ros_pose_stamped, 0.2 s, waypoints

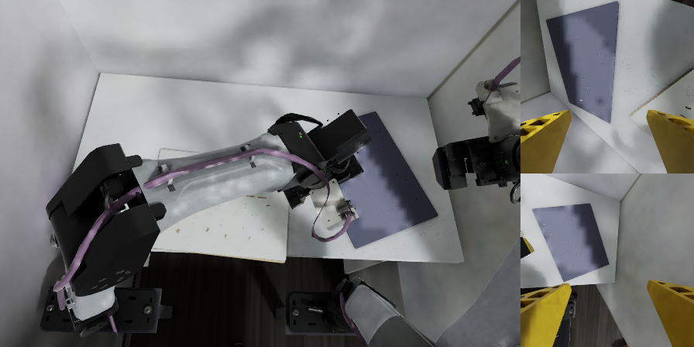R 211 -380 296, 40 -28 -87, 10 -93 34, 94. L 243 -188 112, 20 -44 -88, -37 80 -48, 94. Camera -8 -7 695, 41 -8 -91, 2 -100 10
right_pose: {position: {x: 0.2112, y: -0.3795, z: 0.2959}, orientation: {x: 0.964, y: 0.083, z: 0.195, w: 0.161}}
right_gripper: {position: 0.0944}
left_pose: {position: {x: 0.2430, y: -0.1883, z: 0.1118}, orientation: {x: -0.208, y: 0.946, z: -0.242, w: 0.055}}
left_gripper: {position: 0.0939}

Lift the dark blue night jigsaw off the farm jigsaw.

finished: true
